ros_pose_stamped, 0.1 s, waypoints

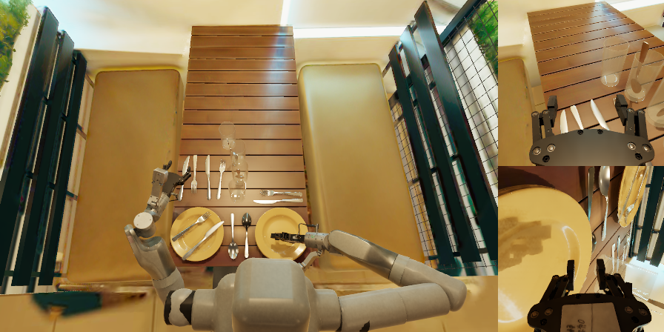R 242 -65 81, 13 79 -59, 8 59 80, 26. L 466 329 234, 94 -25 -25, -26 -96 -2, 70. Camera 68 54 1231, 39 0 -92, 4 -100 1
right_pose: {position: {x: 0.2423, y: -0.0645, z: 0.0808}, orientation: {x: 0.063, y: 0.891, z: 0.449, w: 0.039}}
right_gripper: {position: 0.0261}
left_pose: {position: {x: 0.4659, y: 0.3287, z: 0.2336}, orientation: {x: 0.781, y: -0.112, z: 0.610, w: 0.072}}
left_gripper: {position: 0.0698}

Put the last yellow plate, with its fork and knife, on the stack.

right_pose: {position: {x: 0.2325, y: -0.0134, z: 0.0790}, orientation: {x: 0.070, y: 0.888, z: 0.453, w: 0.039}}
